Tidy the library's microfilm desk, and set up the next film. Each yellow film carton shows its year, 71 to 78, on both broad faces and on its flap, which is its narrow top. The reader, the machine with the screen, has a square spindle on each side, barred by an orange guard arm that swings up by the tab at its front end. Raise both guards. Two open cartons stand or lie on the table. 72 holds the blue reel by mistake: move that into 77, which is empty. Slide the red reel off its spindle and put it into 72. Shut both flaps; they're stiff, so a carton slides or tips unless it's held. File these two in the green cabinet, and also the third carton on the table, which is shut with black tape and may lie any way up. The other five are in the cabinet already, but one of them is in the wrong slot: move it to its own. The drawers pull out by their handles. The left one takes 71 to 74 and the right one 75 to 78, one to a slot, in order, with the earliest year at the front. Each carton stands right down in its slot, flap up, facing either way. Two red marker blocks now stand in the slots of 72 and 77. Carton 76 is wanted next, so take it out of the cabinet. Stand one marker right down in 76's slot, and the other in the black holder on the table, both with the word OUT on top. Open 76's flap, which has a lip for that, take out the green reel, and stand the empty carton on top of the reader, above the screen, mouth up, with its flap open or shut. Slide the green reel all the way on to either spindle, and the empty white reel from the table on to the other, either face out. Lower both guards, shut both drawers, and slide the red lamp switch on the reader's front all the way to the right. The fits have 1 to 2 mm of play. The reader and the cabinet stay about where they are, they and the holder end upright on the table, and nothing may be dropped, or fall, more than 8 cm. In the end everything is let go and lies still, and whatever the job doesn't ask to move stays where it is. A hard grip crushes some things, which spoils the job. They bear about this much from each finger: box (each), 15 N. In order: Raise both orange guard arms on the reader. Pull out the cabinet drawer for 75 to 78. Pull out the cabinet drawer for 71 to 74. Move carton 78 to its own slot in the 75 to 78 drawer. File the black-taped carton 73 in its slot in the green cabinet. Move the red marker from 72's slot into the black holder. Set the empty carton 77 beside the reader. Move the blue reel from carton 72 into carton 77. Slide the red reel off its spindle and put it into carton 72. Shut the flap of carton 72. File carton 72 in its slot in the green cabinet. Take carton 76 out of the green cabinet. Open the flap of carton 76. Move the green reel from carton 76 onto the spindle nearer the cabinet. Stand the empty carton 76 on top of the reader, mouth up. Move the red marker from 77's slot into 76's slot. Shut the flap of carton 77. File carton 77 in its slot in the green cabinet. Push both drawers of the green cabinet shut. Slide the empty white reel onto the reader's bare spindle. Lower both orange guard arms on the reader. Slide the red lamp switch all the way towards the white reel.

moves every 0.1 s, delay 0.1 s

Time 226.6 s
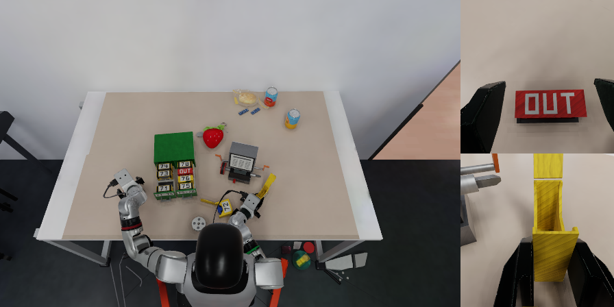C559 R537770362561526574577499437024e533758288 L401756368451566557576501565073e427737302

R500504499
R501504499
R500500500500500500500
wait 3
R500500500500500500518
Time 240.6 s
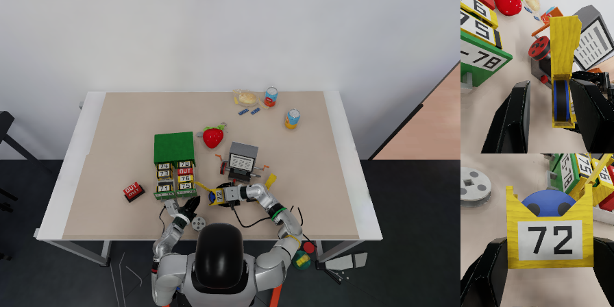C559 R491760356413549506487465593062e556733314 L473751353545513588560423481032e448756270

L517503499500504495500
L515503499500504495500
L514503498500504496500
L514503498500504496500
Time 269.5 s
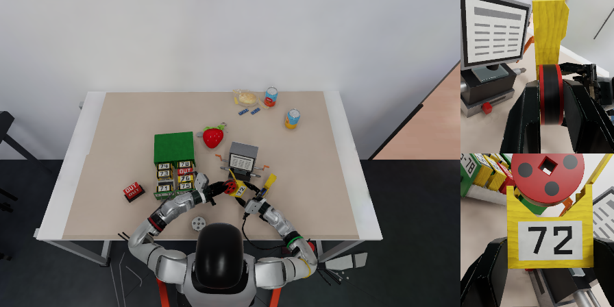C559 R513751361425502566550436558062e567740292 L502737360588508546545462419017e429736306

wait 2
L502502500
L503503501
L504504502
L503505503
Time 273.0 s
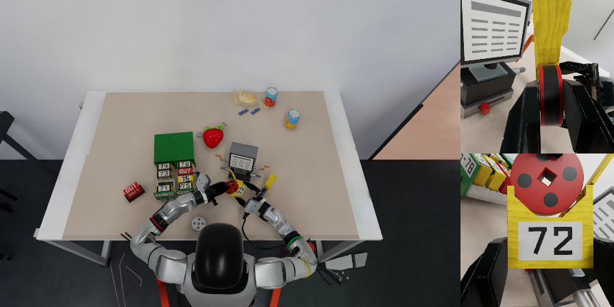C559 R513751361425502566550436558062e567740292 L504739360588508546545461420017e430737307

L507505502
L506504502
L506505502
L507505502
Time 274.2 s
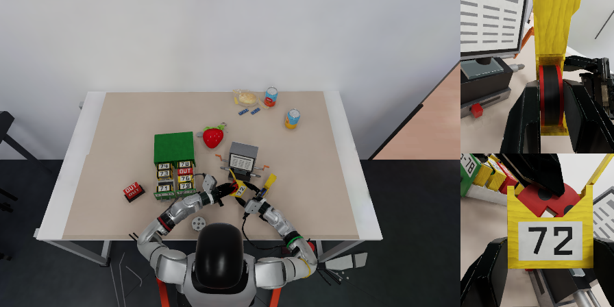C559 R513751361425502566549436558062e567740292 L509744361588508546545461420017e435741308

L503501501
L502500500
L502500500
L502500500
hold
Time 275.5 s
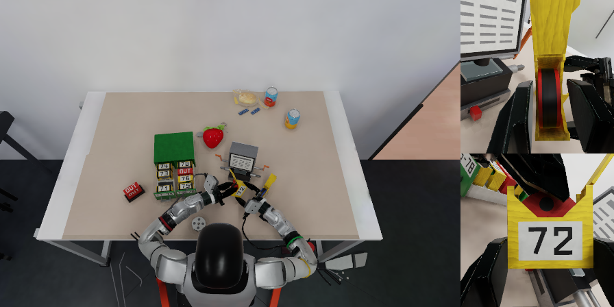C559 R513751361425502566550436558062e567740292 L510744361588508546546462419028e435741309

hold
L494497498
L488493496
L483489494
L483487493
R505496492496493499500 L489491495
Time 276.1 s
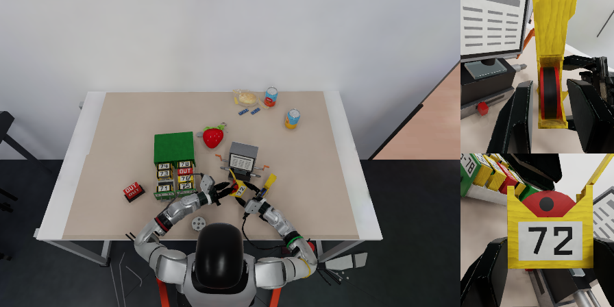C559 R513751361425502566550436558062e567740292 L506742360588509546546463419028e432739307

R509492484492486498500 L496495497
R509486479490481500500 L499498500
R504481478489480503500
R499479479489480505500
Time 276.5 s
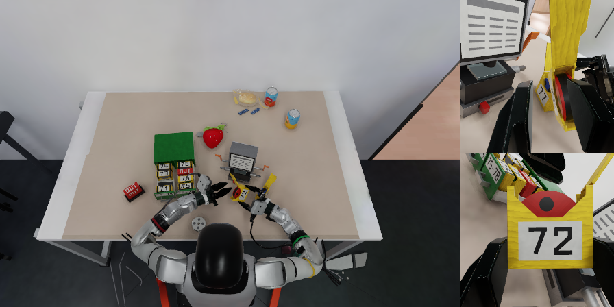C559 R515749355415510552537441572062e570735292 L504740359588508546546463419028e430738306

R496480479488481505500
R488480479487481507500 L495493500506504500500
R483479479487482508500 L492487500512509501500
R479479481487482509500 L490482501517512501495
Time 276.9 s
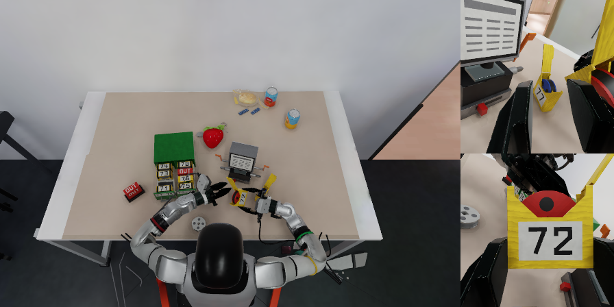C559 R512742348405509529522454586062e571732294 L504739359590506543542464417028e430737307

R477480483487482510500 L491479500519512501495
R479483487487482510500 L491479499520512500494
R483486490486482509500 L491478498520512500494
R492492496491489505500 L491477497520512500494
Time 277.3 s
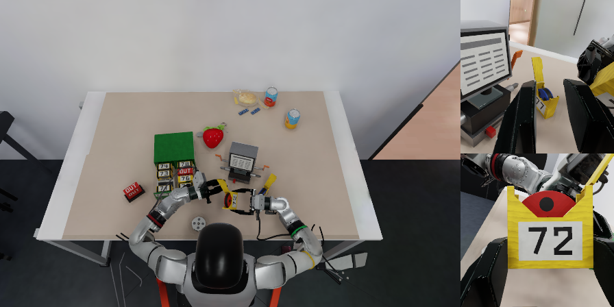C559 R503735342400499505506468595062e569732299 L501732359596497529528483405021e429735308

R498497500495496502500 L491477496520512501494
L491478497519511501494
L491480498516509501494
L493483499513507500495
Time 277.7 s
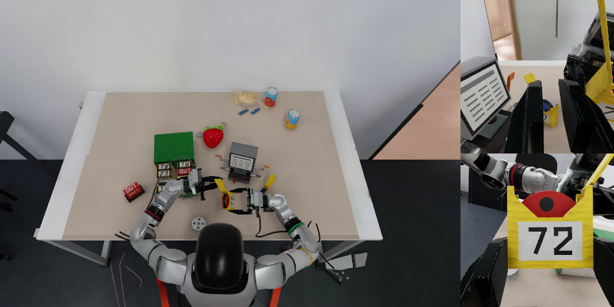C559 R502734341400496499500474596062e568733301 L498724357599492512513505401013e430732311

L495486499511506500495
L495489500509505500495
L496490501508504500495
L496491501507503500500
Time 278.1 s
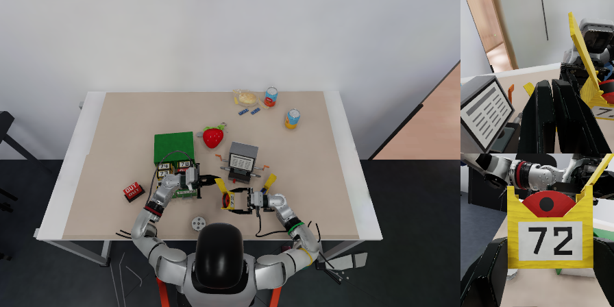C559 R502734342400495499500474597062e568733301 L496720356599490503505516401002e431731313

L497490501507503500500
L497490500507503500500
L498493501505502500500
L499496501503501500500
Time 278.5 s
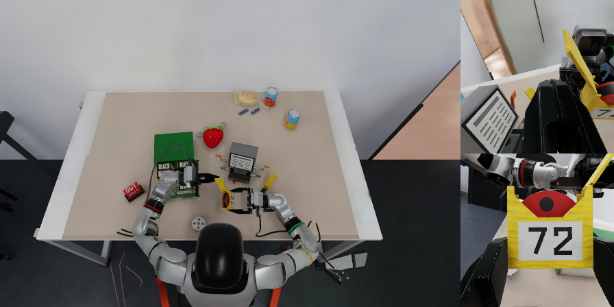C559 R502734342400495499500474597062e568733301 L495717356599490498501523403000e432730315

L500497501
L500497501
L500498501
L500498501
hold
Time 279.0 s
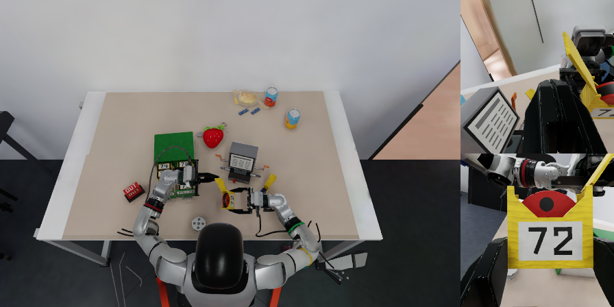C559 R502734342400495499500474597062e568733301 L495717356599490497500525403000e433729315

hold
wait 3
L504500499500500499500
L507501498501500497500
L507498494
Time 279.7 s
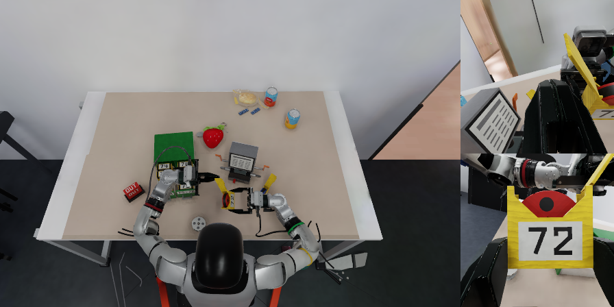C559 R502734342400495499500474597062e568733301 L496716356599489497500525403000e433730315

L503496491
L498493485
L495490481
L495492476
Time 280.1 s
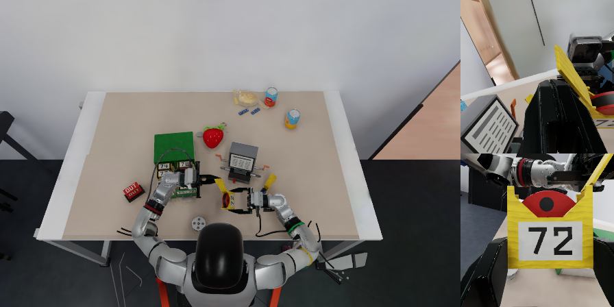C559 R502734342400496499500474597062e567733301 L496715353599488498501527404000e431730313

L497494473
L499499473
L501502473
L503506475
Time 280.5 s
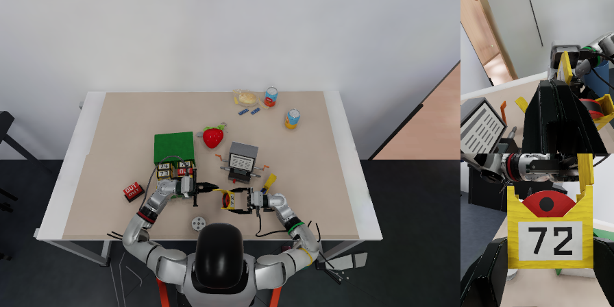C559 R502734342400495499500474597062e567733301 L495714345599488498501526403000e426729307

L504510476
L507514480
L508517484
L506514490
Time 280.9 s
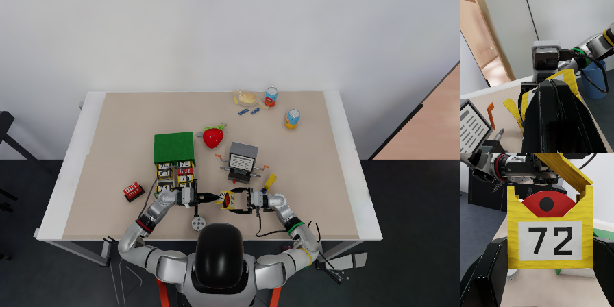C559 R502734342400495499500474597062e567733301 L496717337599486498501527404000e423731302

L506515494
L505514496
L505515496
L504514497
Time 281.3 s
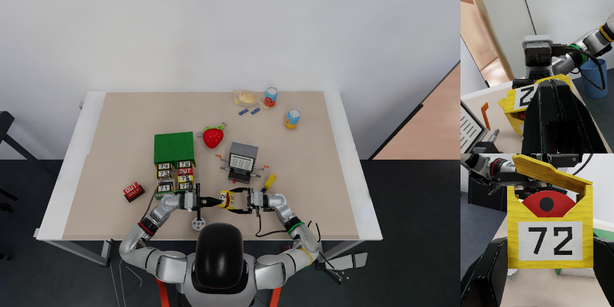C559 R502734342400495499500474597062e567733301 L498720335599486497501528404000e424733301

L504511497
L504511499
L504512500
L504513500
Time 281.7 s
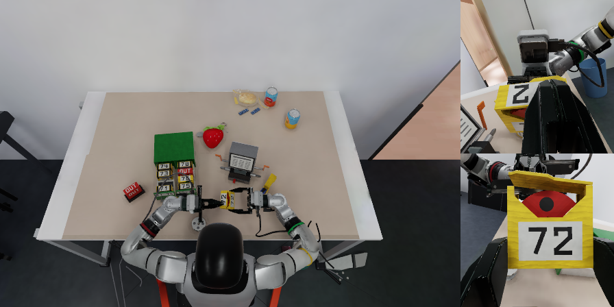C559 R502734342400495499500474597062e567733301 L499723335599486497501528404000e425734300

L502511500
L501508499
L500507499497500501500
L500507499497500501500
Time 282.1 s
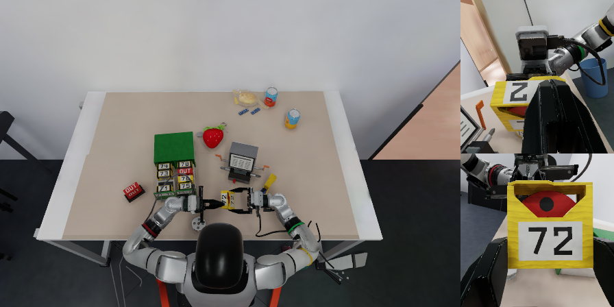C559 R502734342400496499500474597062e567733301 L500724335599486497501529404000e425736301

L500507499497500501500
L500506499497500501500
L500506499
L501505499
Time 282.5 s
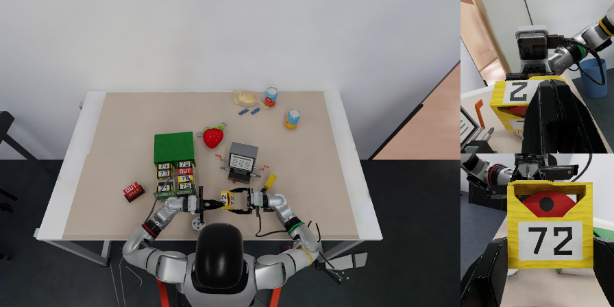C559 R502734342400496499500475597062e568733301 L500724335599486497501528404000e425736300

L500504500
R500498500 L500503500
R500498500 L500502500
R500498500 L495500500
R500497500 L489497500
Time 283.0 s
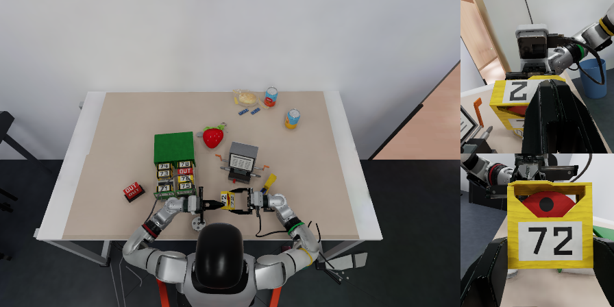C559 R502735342400496499500475597062e568733301 L500725335599486497501527404000e425736300

R500498501 L484495499
R499499500 L482491500
R497499496499503497500 L486487502501499504530
R494500492498506494500 L490484503502500508530
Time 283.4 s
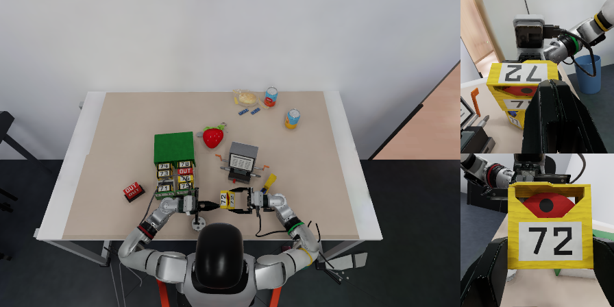C559 R502733342400495500502474596062e568732301 L495726334600491497500523403005e423733298

R495502492498505494500 L495486502502500507520
R495503492498504495500 L497487502502501505540
R496504494498505495500 L497488502502501505540
R496504493498506494500 L496487502502501507532
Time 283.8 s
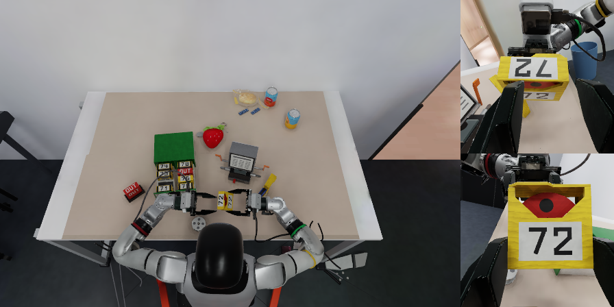C559 R500732340400499507507475596062e570730299 L493725335600502497496523403051e420727299

R496504494498505495500 L497488502502500505513
R498505496498503496500 L497487502502500507510
R500506498499501497500 L496486502501501509507
R501506500 L496487502501501508500
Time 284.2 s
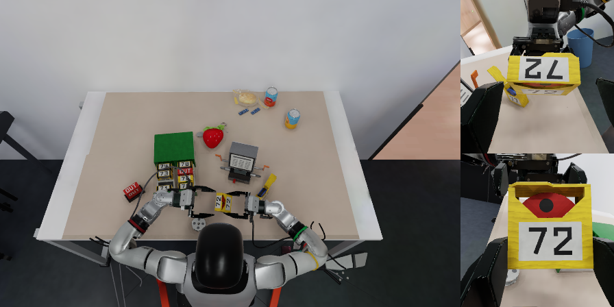C559 R499731338401502511510475596062e572727297 L491724336599514496493522403077e419722300

R501506500 L498489502501500503500
R501506500 L499491502
R502506500 L500491502503500498500
R501505500 L500490502504500498500
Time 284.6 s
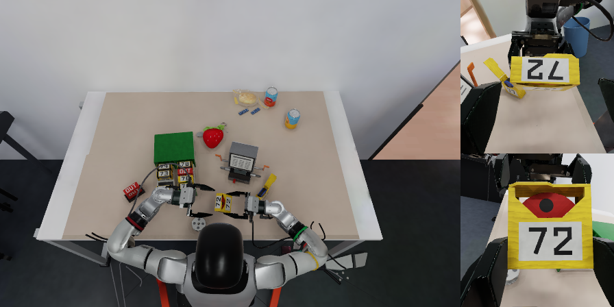C559 R499732338401503511510475596062e572727297 L491723336598521495491519402079e419719301

R501503501 L500490502504500498500
R501502501 L500492501503500498500
L500495501
L500497501
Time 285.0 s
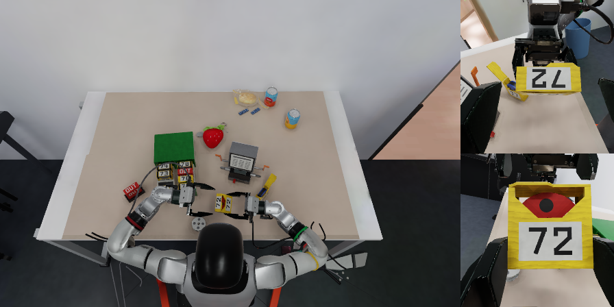C559 R499733338401504511510476597062e572727296 L491721336598519495491522403079e419718301

hold
hold
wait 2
L503504501502500496500
L507507501504501493500
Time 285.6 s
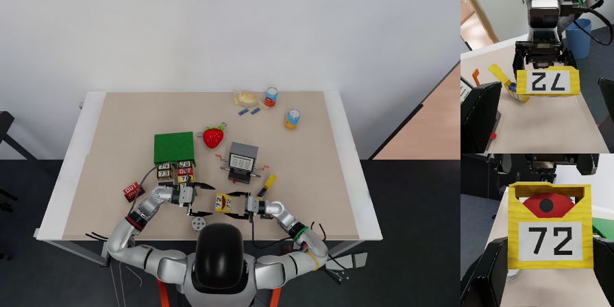C559 R499733338401505512510476597062e572727296 L491721336598518495491523403079e419719301

L511509501504501495500
L511508501
L511507500
L507506499
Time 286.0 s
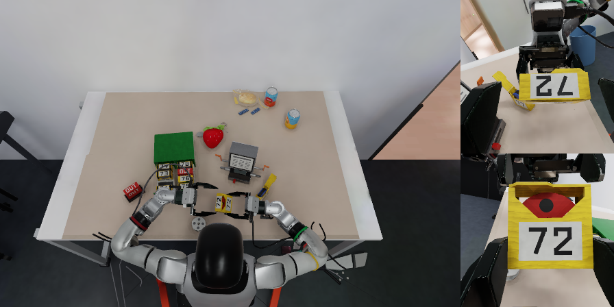C559 R499733338401504512510476597062e572727296 L494722337599512496493527404079e421723302

L507506498
L508505498
L510505498
L510505499
